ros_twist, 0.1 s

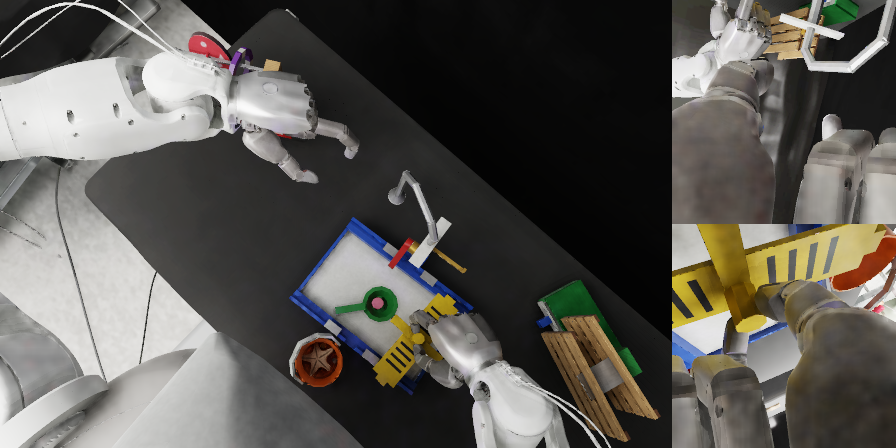R 346 -82 117, -26 29 -92, -75 -67 0, 15, tips -39 -88 192, -37 -110 193, -19 -80 96, 0 -82 92, 20 -87 81. L 427 197 312, 6 -67 -74, 92 -26 31, 50, tips -48 71 199, -46 131 200, -17 78 100, 1 80 93, 21 83 84. Camera 261 25 998, 15 14 -98, 68 -73 0

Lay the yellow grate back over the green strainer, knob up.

right_twist: {linear: {x: -0.001, y: 0.058, z: -0.018}, angular: {x: 0.03, y: 0.03, z: 0.14}}
right_gripper: {position: 0.000}
right_thumb: {thumb_x: 0.000, thumb_y: 0.000, thumb_z: 0.000}
right_index: {index_x: 0.000, index_y: 0.000, index_z: 0.000}
right_middle: {middle_x: 0.000, middle_y: 0.000, middle_z: 0.000}
right_ring: {ring_x: 0.000, ring_y: 0.000, ring_z: 0.000}
right_little: {little_x: 0.000, little_y: 0.000, little_z: 0.000}
left_twist: {linear: {x: 0.000, y: 0.000, z: 0.000}, angular: {x: 0.00, y: 0.00, z: 0.00}}
left_gripper: {position: 0.052}
left_thumb: {thumb_x: 0.000, thumb_y: 0.000, thumb_z: 0.000}
left_index: {index_x: 0.000, index_y: 0.000, index_z: 0.000}
left_middle: {middle_x: 0.000, middle_y: 0.000, middle_z: 0.000}
left_ring: {ring_x: 0.000, ring_y: 0.000, ring_z: 0.000}
left_little: {little_x: 0.000, little_y: 0.000, little_z: 0.000}
